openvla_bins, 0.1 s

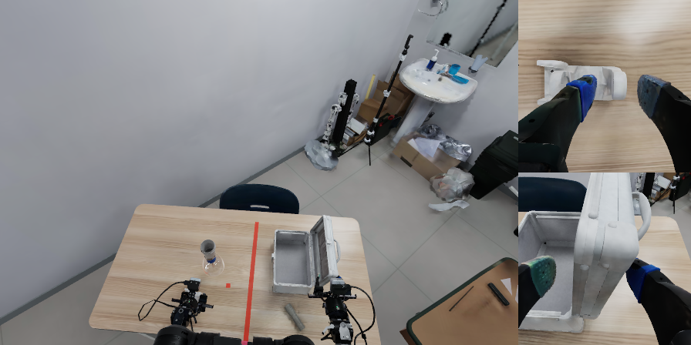R 255 384 982, 0 -55 83, 100 3 2, 58. L -254 518 1112, 8 8 99, 99 13 -9, 35. Camera 1242, 1 -63 -78

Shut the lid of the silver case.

122 127 128 128 136 118 150 128 128 128 128 128 128 90
